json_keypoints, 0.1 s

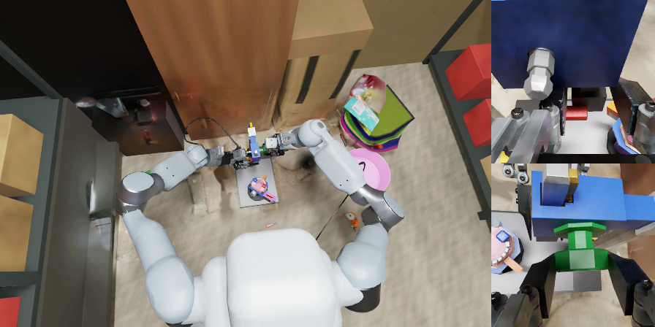R 539 -80 282, 19 51 -84, 97 4 25, 42. L 514 -42 225, 5 -86 -51, -100 -4 -2, 34. Camera 51 38 1493, 34 -2 -94, -11 -99 -1
{"right": {"points": [515.4, -141.9, 382.3, 508.7, -81.8, 274.1, 568.6, -79.2, 289.6]}, "left": {"points": [507.6, 61.5, 286.1, 486.5, -42.7, 224.3, 540.6, -40.3, 225.5]}}

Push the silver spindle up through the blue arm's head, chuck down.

{"right": {"points": [515.3, -142.1, 382.4, 515.8, -81.7, 276.0, 562.0, -79.8, 288.0]}, "left": {"points": [508.3, 64.7, 286.1, 484.0, -39.6, 223.9, 544.8, -36.7, 225.2]}}
